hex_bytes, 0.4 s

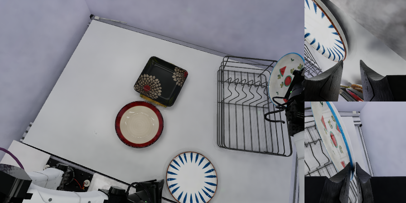R 479 522 223, 65 48 59, 76 -39 -52, 7. L 21 729 -71, 56 82 6, -82 57 -3, 30. Camera 774, 0 94 33, 100 0 0

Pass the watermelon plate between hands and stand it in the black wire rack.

6FA7808A48387E0846FFF8007FF7FA7EC8097F9AC8
